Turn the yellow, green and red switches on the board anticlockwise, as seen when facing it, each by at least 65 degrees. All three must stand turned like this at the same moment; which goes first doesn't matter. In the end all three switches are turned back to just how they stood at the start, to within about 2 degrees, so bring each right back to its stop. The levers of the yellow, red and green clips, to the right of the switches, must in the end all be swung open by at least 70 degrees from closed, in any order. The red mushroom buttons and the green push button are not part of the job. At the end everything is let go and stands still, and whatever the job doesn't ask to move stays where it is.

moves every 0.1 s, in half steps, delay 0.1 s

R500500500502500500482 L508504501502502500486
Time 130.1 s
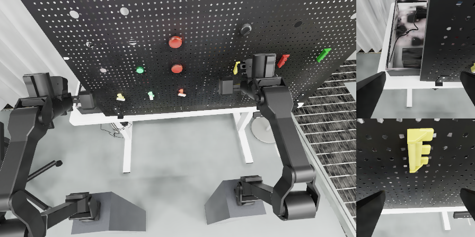C560 R553640373494562578600500507086 L404641360495565576600502506086

R500498500506500500483 L516506501506502500487
R502492500518496501478 L552520504516510501487
R502490498528494502489 L580532506526514500489
R504488498536494505474 L606544510534520499483
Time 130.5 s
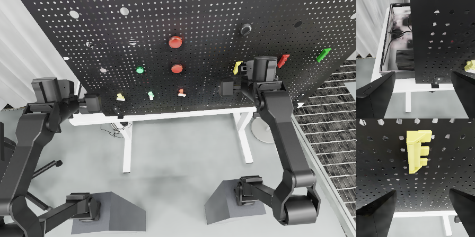C560 R553639373493556583600500508052 L411644360498559581600502501061

R502486498538494505492 L618548511540524497491
R504484498540494505473 L622550509540524497482
R502484498540496505491 L622550509540522495492
R504484498542496505473 L621548511541518493482
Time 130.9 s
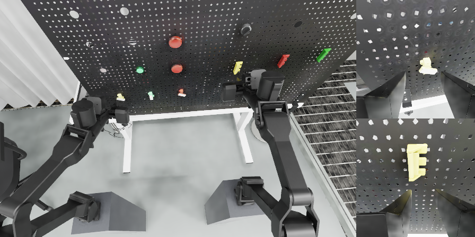C560 R554636373488532594599501512018 L434655362513536593599503485035

R502486498542496505491 L623550511539518491493
R502486498538494507494 L614546509537514491494
R502486498532494506500 L602542508535512491500
R502490498522496504500 L568528505523506494500
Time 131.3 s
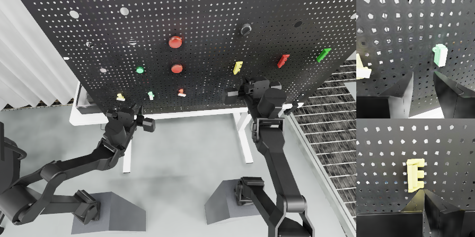C560 R555633373485505599599501515000 L458665364525510596597503474022

R502496500512500501500 L538514505512502497500
L516504503
L504500500
hold
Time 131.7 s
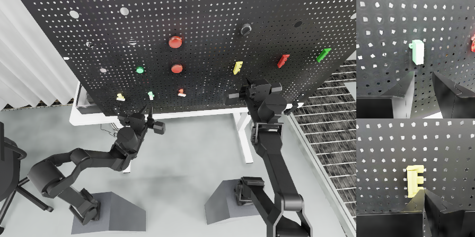C560 R555632373484497599599501516000 L466668365528501596596503472021

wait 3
R500500504 L502496504
R499498510 L503494508
R498496522 L503486518502498498500
R500496530 L504482526504496498500
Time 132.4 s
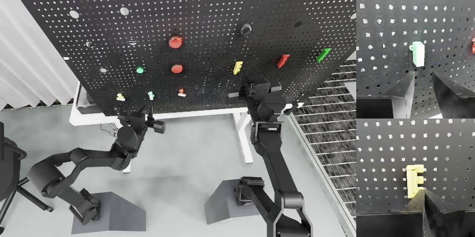C560 R555633374484497599599501516000 L466667366527501596596503473021

R500496532 L506480529504496498500
R501496534 L506480529504496498500
R498498528 L506482525
R496498520 L504482524502498498500
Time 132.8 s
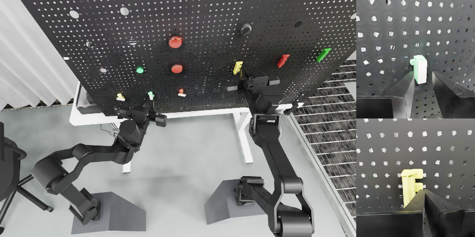C560 R555632381484497599599501516000 L467663371525498597597503475021

R495498510 L503490516
R496496504 L501494508
R492500499
R490498499
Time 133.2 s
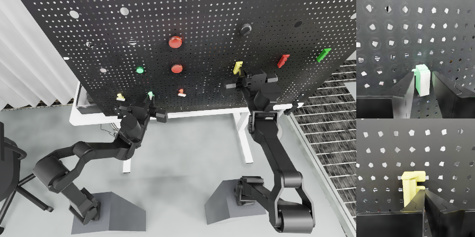C560 R553632383484497599599501516000 L467662374524497597597503476021

R492500499 L500500500500500498493
R494498498 L500500500500500498492
R496498494
R497500492
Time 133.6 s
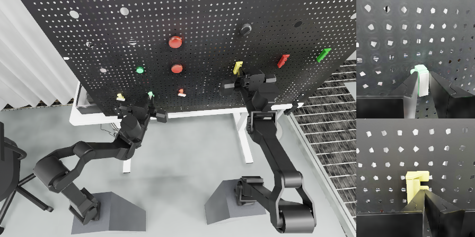C560 R553632383485498599599501515000 L468662374524497597597502476013

R497498490 L498498502496500478500
R495498490 L496500502491502459500
R495498490 L494504500483504431500
R493498491 L492504499480504414500
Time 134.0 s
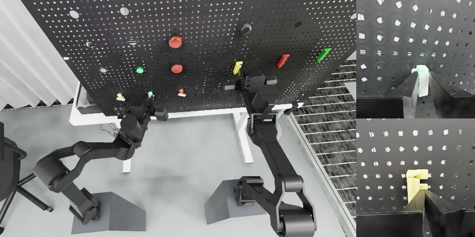C560 R553632381486498599599501515000 L467662374524497597595482476013

R492498495 L492504499477506402500
R490498495 L492506499477506402500
R490498497 L494508500478506400500
R494498498 L494508500478506400500
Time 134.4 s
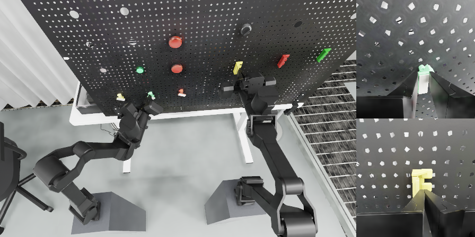C560 R552632380485497599599501515000 L465663374523496597563424483013

R495498486 L498508500482506420500
R496500476 L498506500486504441500
R486506469500496494500 L498504500494502471500
R480512468501494488500 L500502500499500490500
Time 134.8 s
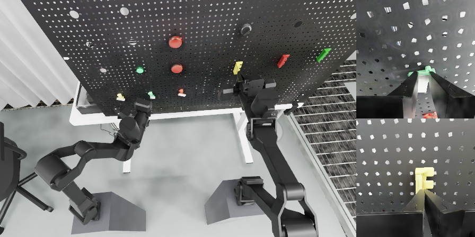C560 R550632377484497599599501516000 L465664374522496597517402492013

R448536476507492464514 L500500500500500500508
R417554484512490445507 L500500500500500500508
R397568488517488433508 L498502496500500500505
R392570492519488429500 L499500492
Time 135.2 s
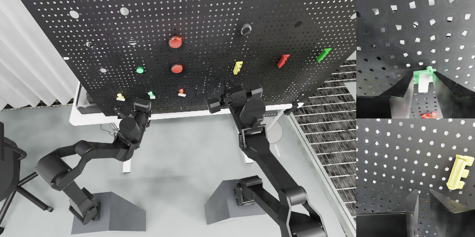C560 R538641372476498597594473522007 L465664374522496597515401493022

R388572491522490427510 L496502480500502500500
R388572489524492428500 L490502471
R392572490523494430507 L467504465499498508500
R396568492523496434505 L442502470501492516500
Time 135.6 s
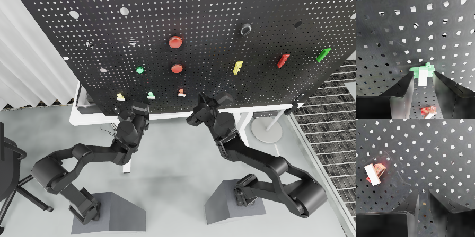C560 R515655370468497595567428521013 L463664370523496597516402492022

R426548494518498451507 L422500476502486524500
R454528496512500471500 L415500483502482526500
R480512500505500488500 L413498487500480526500
R492500499 L413500487498478526500
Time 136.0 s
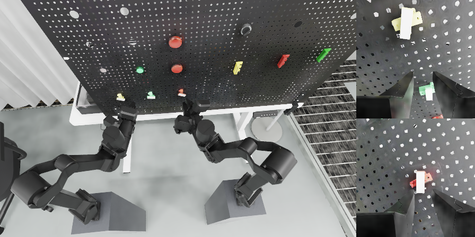C560 R502664369466497594541410513021 L448663366514498599531405493022

L433500491498482520500
L454498493499488514500
L480498496500496506500
L492500499
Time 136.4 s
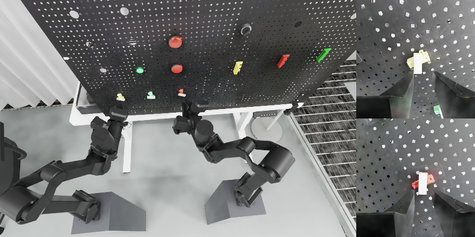C560 R502665369466498594541409513021 L436663364504500600543410498022

L498500500
hold
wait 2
R500502504 L500502504
R499502510 L501502510502498500500
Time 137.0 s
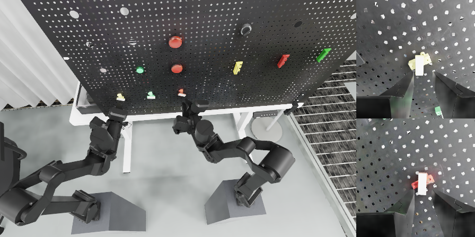C560 R502664369466497594541410512021 L435663364504500600544410498022

R499500518500502502500 L500500520504496500500
R496500524502504504500 L500500526506496498500
R496500526502504504500 L498498530506496498500
R498498528500504504500 L498500530506496498500
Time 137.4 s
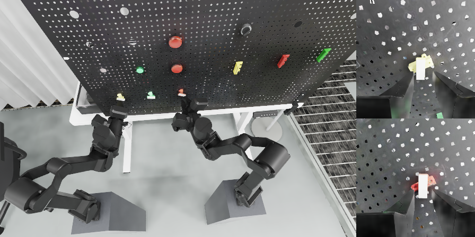C560 R501664373467496594542410511021 L435663368502497600544410496022

R498498522 L500500524
R499500514500502502500 L499500516
R500502506 L499500508
hold
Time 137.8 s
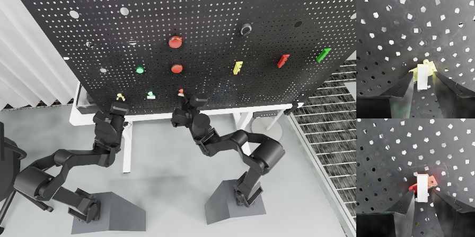C560 R501664377469496595544411511021 L435664372500495600543410495022

R500502502500502498492 L500500500500498498491
R500500502500502500492 L500500502500498498491
R500500502500500500494
hold
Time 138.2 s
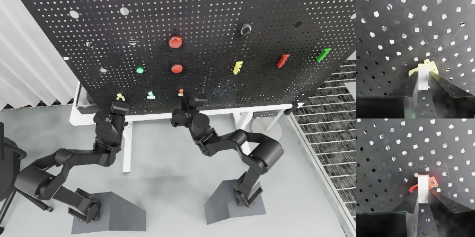C560 R501664377469496595544411511012 L435664372500495600543410496012

R502500500503502490500 L500500500501502490500
R502498500508502481500 L500500500502502480500
R500496500518502447500 L500500500502504448500
R500496500524504420500 L498502500500506420500
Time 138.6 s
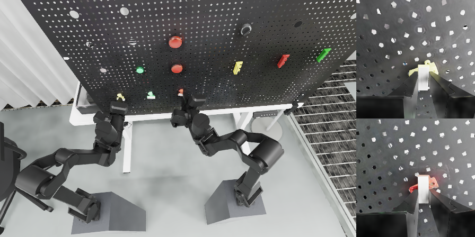C560 R501664377469496595539408509012 L435664372500495600537407495012

R502494500529506404500 L500502500501510402500
R500494500532506402500 L500502500502510398500
R498492500534506400500 L500504500500508398500
R496494498532504400500 L502504500500508398500
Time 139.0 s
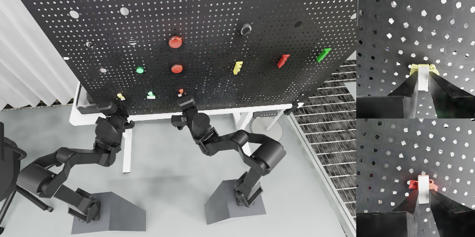C560 R501664377469497595470405487012 L435664372500494600467406494012

R496496500526504416500 L502502500501508412500
R498496500524504428500 L502502500500508424500
R498496498515502459500 L500502500501504456500
R500500500505500484500 L500500500501502482500
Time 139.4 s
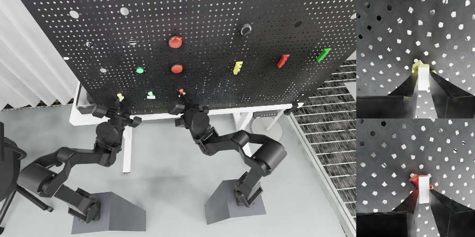C560 R500663377470497595425439474012 L435665372499494600421439496012

hold
hold
hold
hold
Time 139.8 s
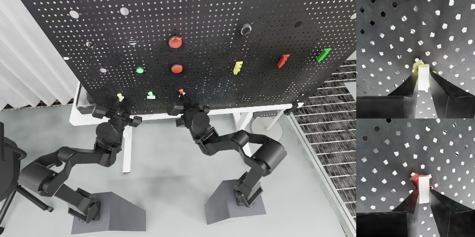C560 R500663377469496595423442473012 L435665372499494600419442496012

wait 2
R500500500497500508500 L500500500499498510500
R500500500495500518500 L500502500499498518500
R502502500484498549500 L500500500500496550500
R502502500476496574500 L500498500500492578500
R502504500471496592500 L498498500499490596500
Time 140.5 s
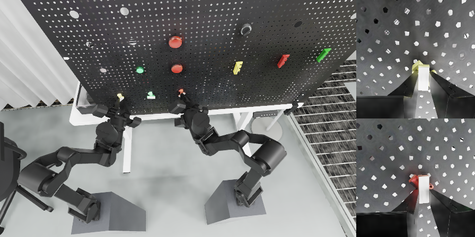C560 R500663377470497595438425477012 L435665373499494600434425495012

R500504500469494596500 L498498500498490600500
R500506500468494600500 L500498498498492602500
R500506500468494600500 L500498498498492602500
R500506500471496596500 L500498500499492596500
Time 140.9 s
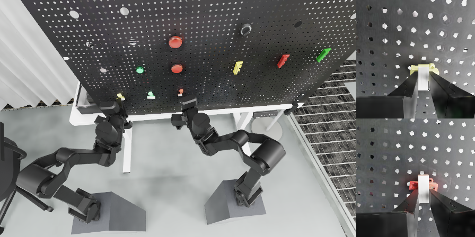C560 R501664377469497595500400496011 L435664372500494600498400494012

R498506500471494590500 L500498500499490590500
R498504500481496561500 L500496500501494562500
R500502500489498533500 L500498500501498534500
R500502500495500510500 L498498500501498512500
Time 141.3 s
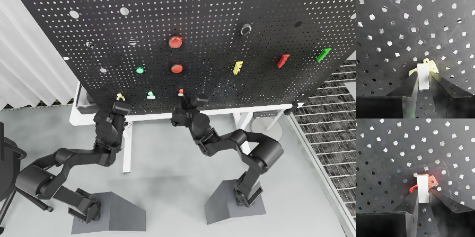C560 R501665377469496595550414513012 L435664372500495600550414495013

hold
R500500500500500500510 L500500500500500500508
R500502500500500500510 L500500500500500498508
R503500490500498500506 L499500492
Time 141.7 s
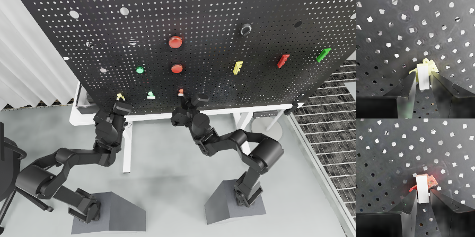C560 R501665377469496595553416514015 L435664372500495600553415495017

R505500482 L499500482500502500500
R510502475 L506502472500506498500
R512502471500498502500 L514502469500508496500
R528494478498498506500 L548504478497516484500
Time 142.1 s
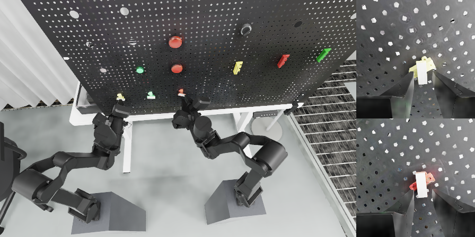C560 R502665373468496595553416514021 L436664369502494600552415494022

R543486487495500512500 L573502488496522474500
R570474497492502519494 L591500495496526468500
R592466505492506527494 L592502499494524467500
R610458508489510533493 L590500503492522467500
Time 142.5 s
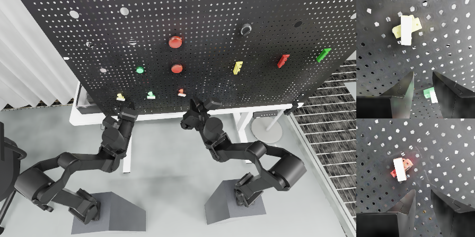C560 R513661371470496595561423516015 L451664366516495599534407490022

R618454507489514535500 L586500503492522467500
R624454505489516537494 L556502502494514479500
R624452505491518537500 L528502500497506492500
R624450507495520538500 L506500500
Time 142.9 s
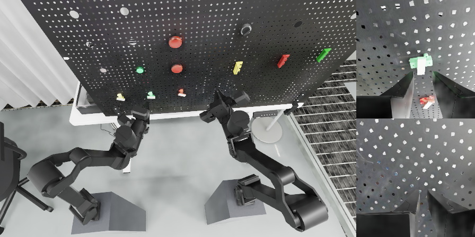C560 R534652373479496598578439514010 L465664366526496596516402491022

R624450507495520538500
R622450507497520538494
R624450505497520538494
R622450507499518540500
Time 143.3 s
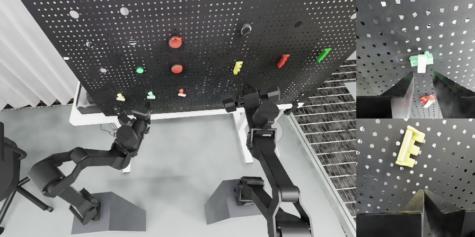C560 R563641374497496600594466502000 L465665366527496596516402492022

R624450507501518540500
R610458506501514534500
R600462506502512530500
R572472505500508522500
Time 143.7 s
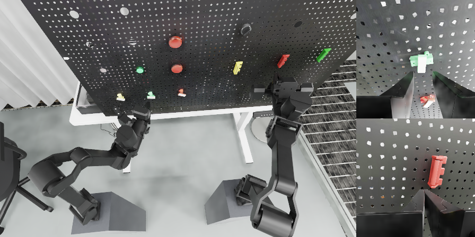C560 R587632376510497599599491490000 L465665366527496596516402492022

R548482504501504516500
R522494504501500508500
R510498501
hold
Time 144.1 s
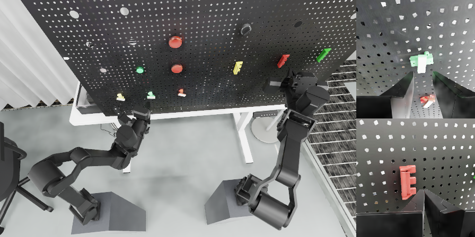C560 R595628376513497599599501487000 L465665366527496596516402492022

hold
hold
hold
R500500506 L500500504
R499500512 L501500508
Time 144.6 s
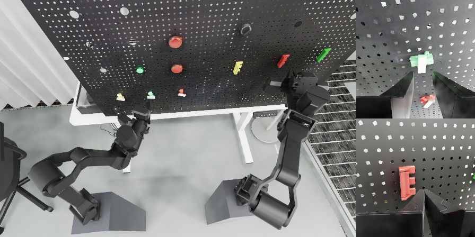C560 R596628376513497599599501487000 L465665366526496596516402492022

R498500522498496502500 L501496518500496498500
R498500530 L502496524
R500496532500496500500 L502496528502496500500
R495500534500494500500 L498496528
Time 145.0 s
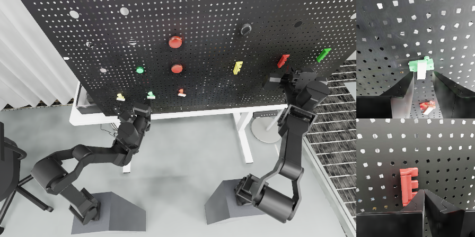C560 R595628381510498599599502490000 L465664370524496597515401492022

R498498526 L500498520
R497500518 L501498514500498500500
R495500510500498500500 L502500506
R494500504
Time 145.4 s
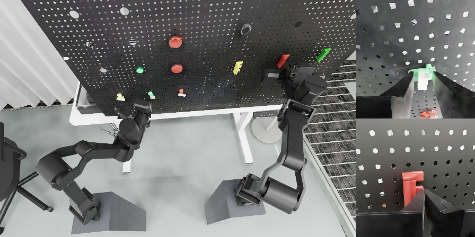C560 R594628386508498600600502492000 L465664374523495597516402492022

R492498499500498500500 L500500500500500500491
R490500499 L500500502500500500491
R490500497500496500500
R492500499
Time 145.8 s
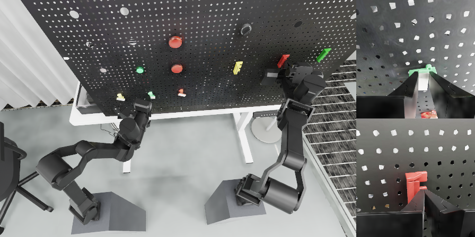C560 R594628386508498600600502492000 L465664374523495597516402492012

R494500496 L502500500501500508500
R495500492 L500500500505498516500
R493500489 L502496500512496549500
R493500489500500500500 L502494500516494575500
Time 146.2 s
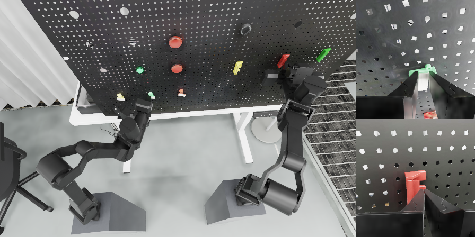C560 R594628385508498600600502492000 L465664374523495597525404489012

R493500491 L504492500521492594500
R490500493 L502494500523492598500
R490500495 L504494498523492598500
R488500497 L504496498523492598500
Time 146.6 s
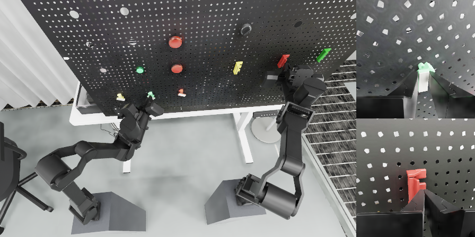C560 R593628383509498600600502491000 L466663374523496597577440479012

R488500497 L506498498521494596500
R490500499 L506498498521494592500
R493500489 L504500500515496567500
R494502477 L502500500511496543500
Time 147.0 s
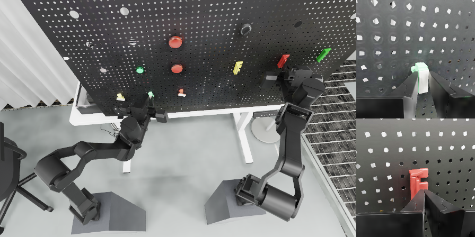C560 R592628382509498600600502491000 L467662374524496597597502476013

R510500473500504500500 L502498500505498518500
R532498472500512500500
R575496484500522500500 L500498500502500500508
R605494496500526500500 L500498500502500500508
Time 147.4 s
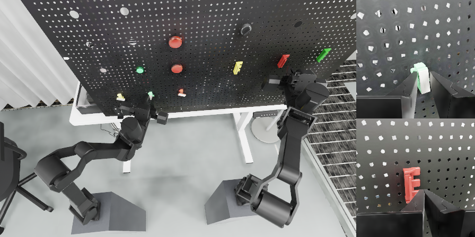C560 R596628378513498599599502487000 L467662374524497597596516477016

R620490503500526500500 L500500494500502500505
R622492507500524500500 L499502490
R610492508502520500500 L494502477
R598492507502518498500 L490502469500504500500
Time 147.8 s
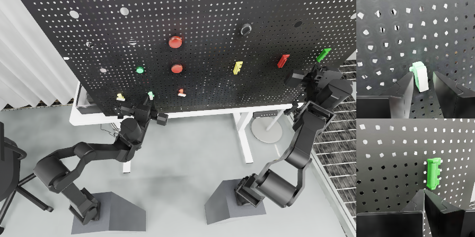C560 R620627378530498595595502470000 L468662372525497597596516476023

R558494504500510500500 L485506459500504496505
R524498500 L480508452499504492505
L480508450499506490522
L481510456497504488519
